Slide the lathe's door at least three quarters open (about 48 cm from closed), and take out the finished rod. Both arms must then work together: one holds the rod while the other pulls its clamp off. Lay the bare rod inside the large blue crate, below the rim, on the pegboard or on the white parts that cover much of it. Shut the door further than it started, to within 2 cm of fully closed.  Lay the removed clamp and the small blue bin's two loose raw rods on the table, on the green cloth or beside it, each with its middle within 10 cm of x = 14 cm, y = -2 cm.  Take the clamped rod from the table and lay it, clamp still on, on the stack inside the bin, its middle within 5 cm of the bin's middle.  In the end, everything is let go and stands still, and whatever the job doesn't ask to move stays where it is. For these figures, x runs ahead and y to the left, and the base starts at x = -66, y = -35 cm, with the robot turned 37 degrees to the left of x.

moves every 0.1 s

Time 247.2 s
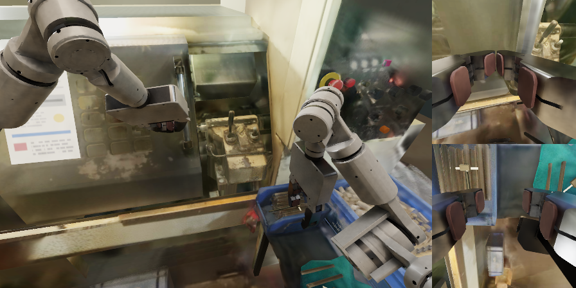C537 R578659360514599503519500402076e603607315 L469594398506570571599488503020e389554327 E500537

L514501504500502499500
L514500503
L513500503501502499500
L514500503
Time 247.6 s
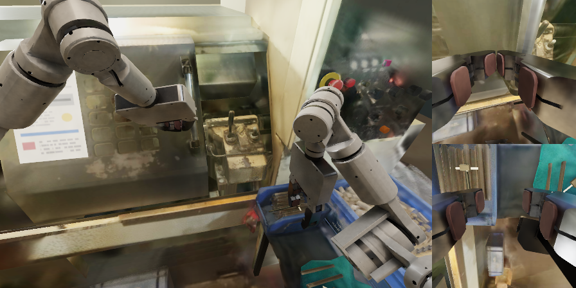C537 R578659360514599503519500402076e603607315 L474594399509570571599487500020e391554327 E500537

L513501504500502499500
L511500503
L511500503500501499500
L513500503500502499500
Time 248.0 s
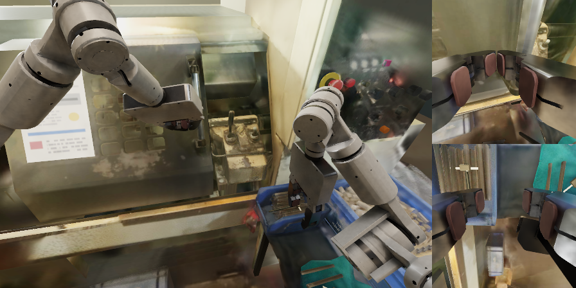C537 R578659360514599503519500402076e603607315 L480594401512569571599485497019e394555327 E500537

L513500503
L513501503501502499500
L514501503e507507501
L513501504500502499500e509506501
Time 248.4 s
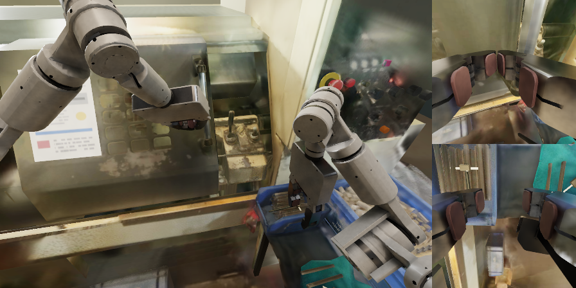C537 R578659360514599503519500402076e603607315 L486594403515568572599484495020e396556328 E500537

L514500503
L511500503500501499500
L512500502500502499500
L513500503
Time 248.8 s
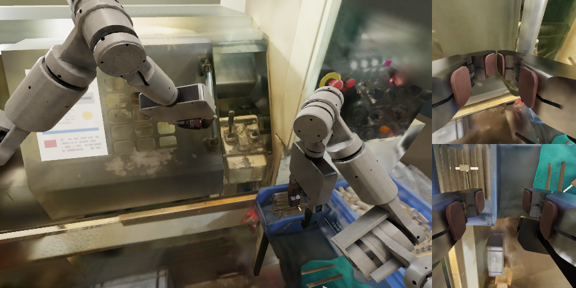C537 R578659360514599503519500402076e603607315 L491594404518568571598483492020e399557328 E500537

L514501503500502499500
L514500503
L513500503501502499500
L513500503
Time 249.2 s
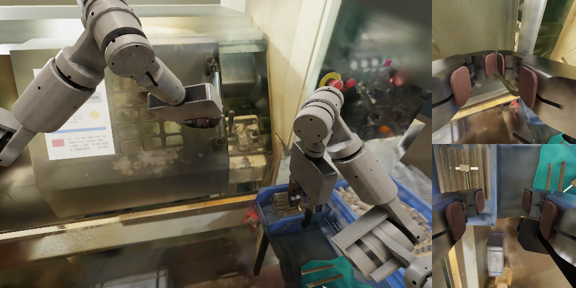C537 R578659360514599503519500402076e603607315 L497594405521567571598481489020e401558328 E500537

L513501504500502499500
L512500503
L511500503500501499500
L513500503500502499500
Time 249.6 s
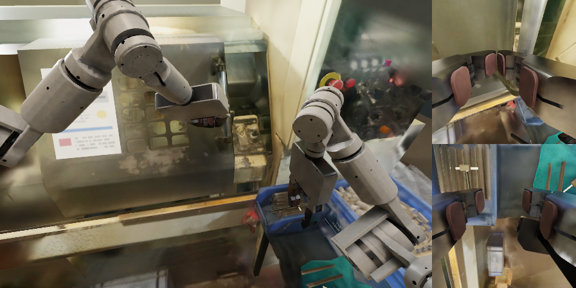C537 R578659360514599503519500402076e603607315 L502594407523567571597480487019e403558328 E500537

L513500503
L513500503501502499500e509506500
L514500503e507508500
L514502503500502499500
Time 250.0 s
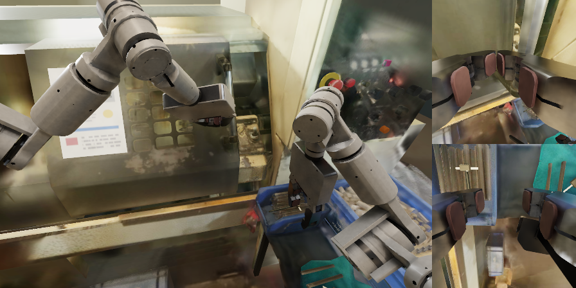C537 R578659360514599503519500402076e603607315 L508595409526566571596479484020e406560328 E500537

L514501503
L511500503500501499500
L512500502500502499500
L513500503
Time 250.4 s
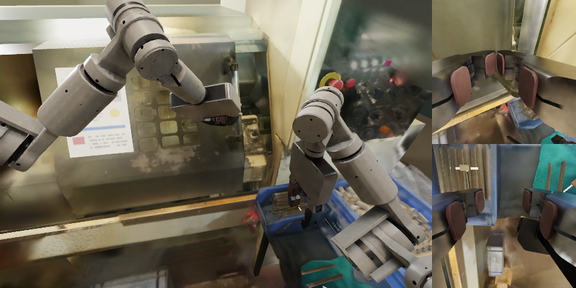C537 R578659360514599503519500402076e603607315 L513594410529565570596477482020e409561328 E500537

L513500503500502499500
L514500503
L513500503500502499500
L514500503
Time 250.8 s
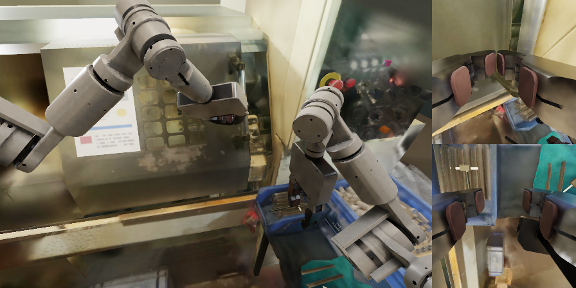C537 R578659360514599503519500402076e603607315 L519594411532565570595476479020e411561327 E500537

L513501503500501499500
L512500502501502499500
L512500502
L513501503500502499500
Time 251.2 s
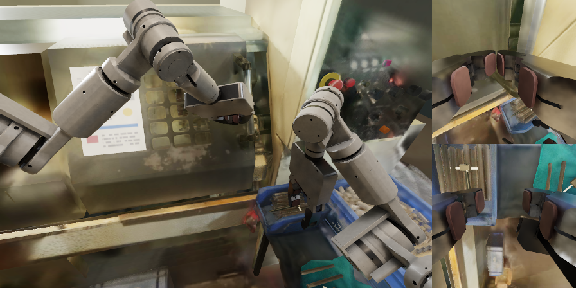C537 R578659360514599503519500402076e603607315 L525594413534564569594475476020e414562327 E500537

L514500503
L513500503500502499500
L513500503
L513500503500502499500
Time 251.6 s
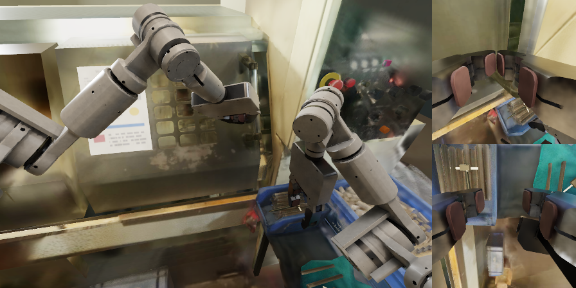C537 R578659360514599503519500402076e603607315 L530595414537563568593474474020e416562327 E500537

L514500503
L511500503501501499500
L512500502501502499500e505505499
L513501502
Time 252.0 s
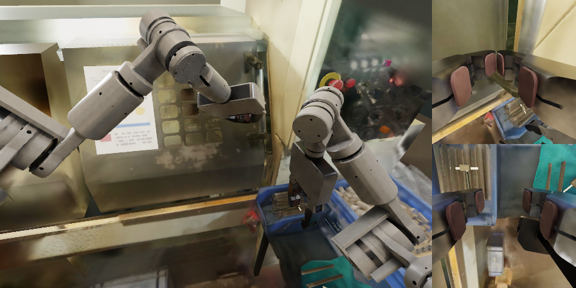C537 R578659360514599503519500402076e603607315 L536595416540562568592473471020e419563326 E500537

L512501502500501499500
L509500502
L508500502
L507500501
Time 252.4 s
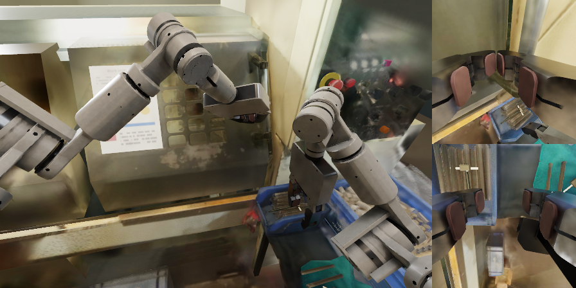C537 R578659360514599503519500402076e603607315 L540596417541562567591472471020e422564326 E500537

L505499500
L498497497
L493495493
L491493493
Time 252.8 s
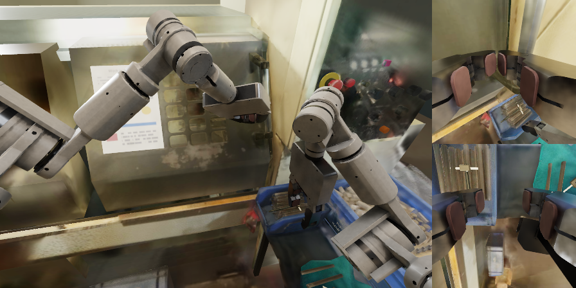C537 R578659360514599503519500402076e603607315 L539594415541562567591472470020e422563326 E500537

L494495496
L494495495
L493493492
L493492492
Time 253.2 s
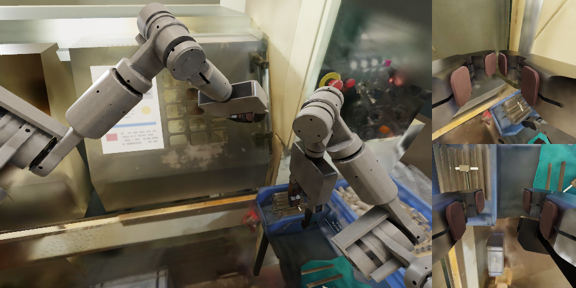C537 R578659360514599503519500402076e603607315 L536592412540562567591472470020e419562326 E500537

L492492492
L492491492
L493492492
L493493493
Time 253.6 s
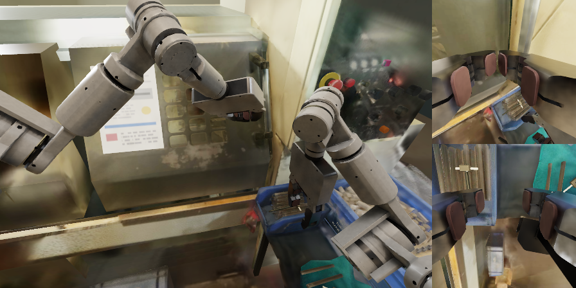C537 R578659360514599503519500402076e603607315 L533589408541562567591472470020e416561327 E500537

L494493493
L495493494e495490501
L496494494e496490501
L495495496
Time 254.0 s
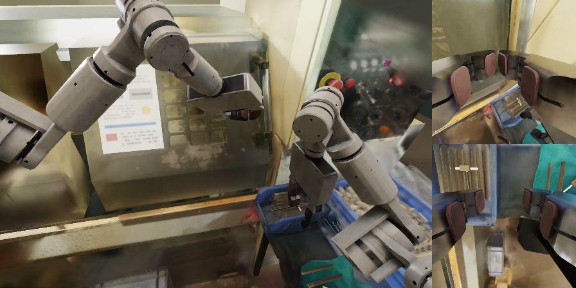C537 R578659360514599503519500402076e603607315 L531586406541562567591472470020e414558327 E500537

L496495496500499501500
L496495496
L497496496
L498497496
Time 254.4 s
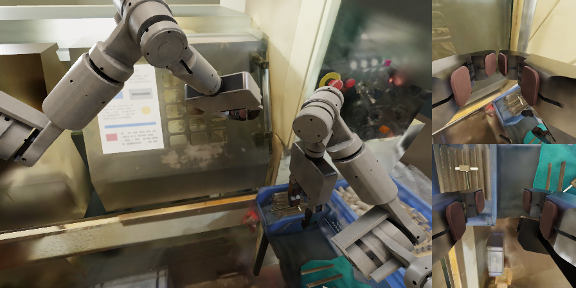C537 R578659360514599503519500402076e603607315 L529585404539562568592473471020e414557327 E500537

L497497497
L498497498
L498497498
L498497497
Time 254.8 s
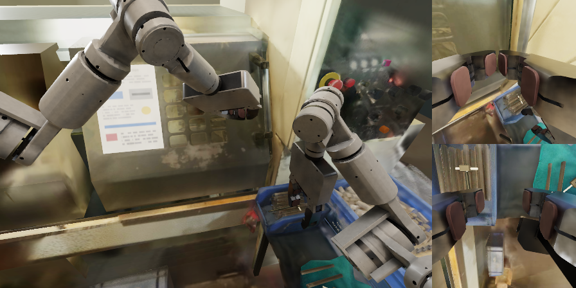C537 R578659360514599503519500402076e603607315 L528584403539562568592473471020e413556327 E500537

L498498498
L499498499
L499498498
L499498498
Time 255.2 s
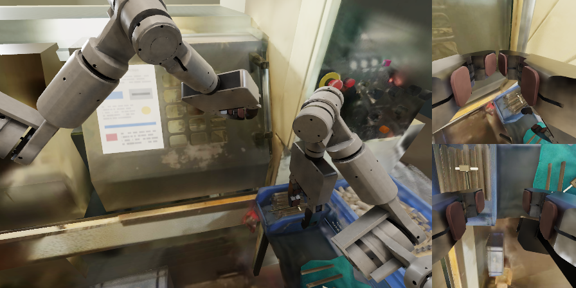C537 R578659360514599503519500402076e603607315 L528583402539562568592473471020e413556327 E500537

L499498499
L498498499
L498498498
L499499498
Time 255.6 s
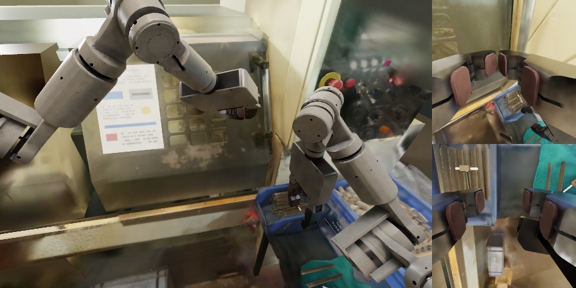C537 R578659360514599503519500402076e603607315 L527583401539562568592473471020e412556327 E500537

L499498499
L499498499
L499499499
L499498498
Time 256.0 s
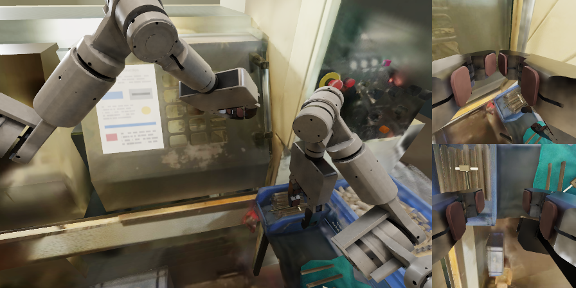C537 R578659360514599503519500402076e603607315 L526582401539562568592473471020e412555327 E500537

L499498499e498494500
hold
hold
hold
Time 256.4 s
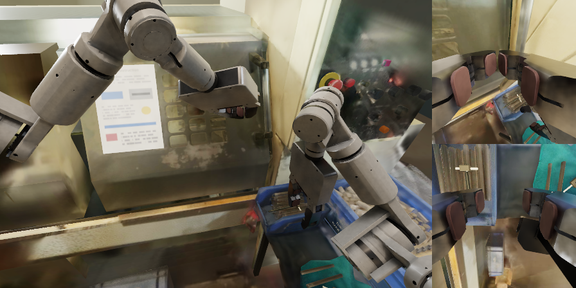C537 R578659360514599503519500402076e603607315 L527581400540562568592473471020e411554327 E500537

hold
L498498497500499500521
L495496495500500500521
L495495495500500500505
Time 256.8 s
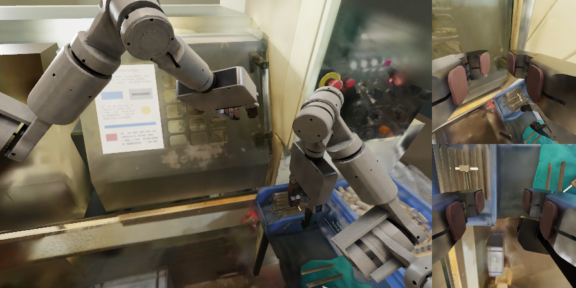C537 R578659360514599503519500402076e603607315 L525581399539562568592473472040e411554327 E500537

L495496496
L497496496
L497496497
L497497498
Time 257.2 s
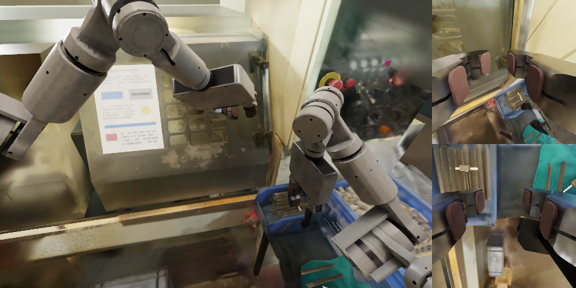C537 R578659360514599503519500402076e603607315 L524580398539562568592473472040e410553327 E500537

L497498498500500500522
L497497497500500500521
L498497497500500500505
L498497498
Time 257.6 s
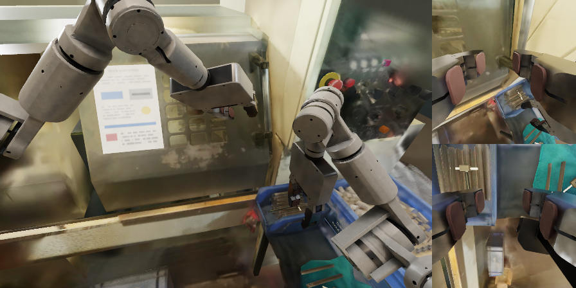C537 R578659360514599503519500402076e603607315 L522579397539562568592473472060e409552327 E500537

L498498498
L499498498
L499498499
L498498499
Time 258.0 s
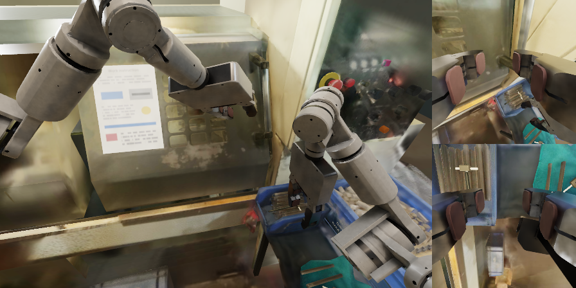C537 R578659360514599503519500402076e603607315 L522578396539562568592473472060e409552327 E500537

L498498498
L499499498
L499499499
L499498499
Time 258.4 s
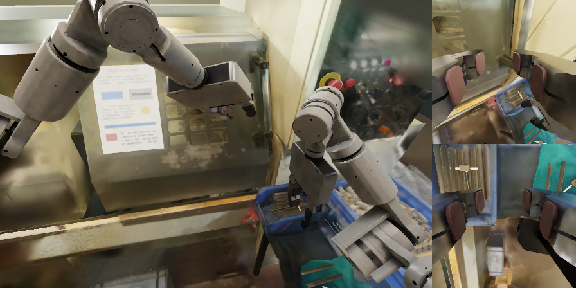C537 R578659360514599503519500402076e603607315 L521578395539562568592473472060e408552327 E500537

L498498499
L498498498
L499498498
L499499499
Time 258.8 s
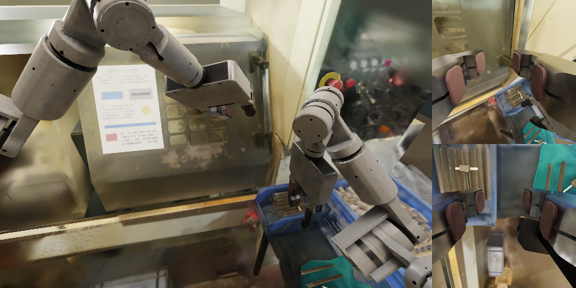C537 R578659360514599503519500402076e603607315 L520577395539562568592473472060e408551327 E500537

L499499499
hold
hold
hold
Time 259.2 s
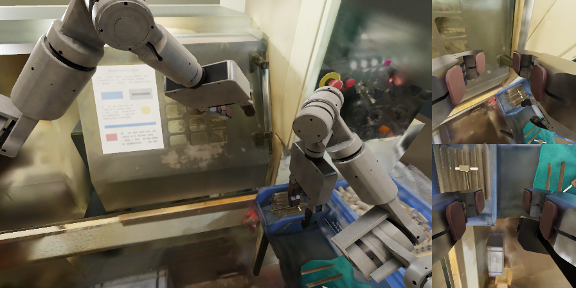C537 R578659360514599503519500402076e603607315 L520577394539562568592473472060e408551327 E500537

hold
hold
hold
hold
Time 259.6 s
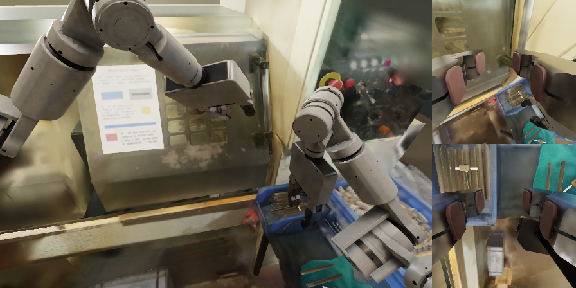C537 R578659360514599503519500402076e603607315 L520577394539562568592473472060e408551327 E500537

hold
hold
hold
hold
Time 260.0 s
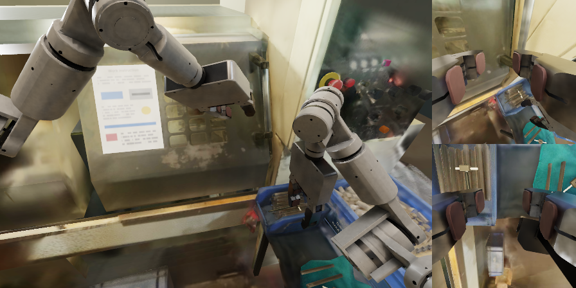C537 R578659360514599503519500402076e603607315 L520577394539562568592473472060e408551327 E500537

done
